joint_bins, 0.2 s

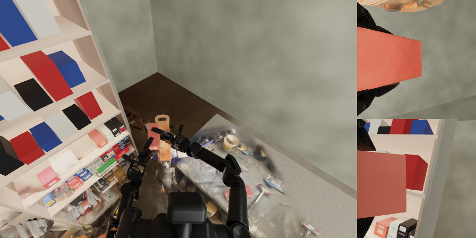R joints 98 -166 -92 -71 -154 10 13, 584 243 305, 33 94 7, 23 -1 -97, 94. L joints 6 21 9 -128 117 13 14, 528 223 286, 91 -34 22, -23 1 97, 80. Camera -62 17 1206, 65 4 -76, 7 -100 1

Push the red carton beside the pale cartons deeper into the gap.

128 128 128 129 128 128 129 255 128 128 128 128 128 127 128 100
